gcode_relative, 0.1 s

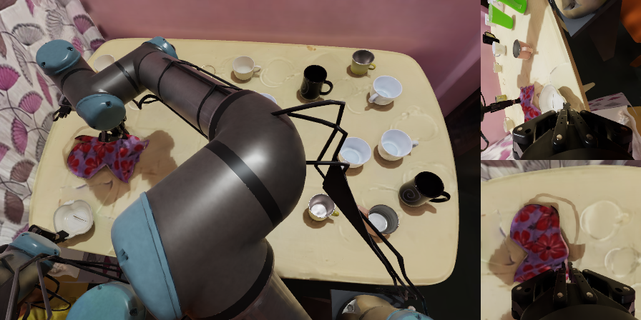R 442 412 28, 0 0 -100, 100 -7 0, 9. L 143 488 43, 56 -20 -80, -73 34 -60, 1. Camera 75 9 746, 39 7 -92, 9 -100 -4

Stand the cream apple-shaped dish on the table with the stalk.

T1 G91 G1 X0.3 Y-0.2 Z0.0 A0.0 B0.0 C0.0 S0.0
T2 G91 G1 X0.7 Y0.1 Z-1.4 A0.0 B0.0 C0.0 S0.0
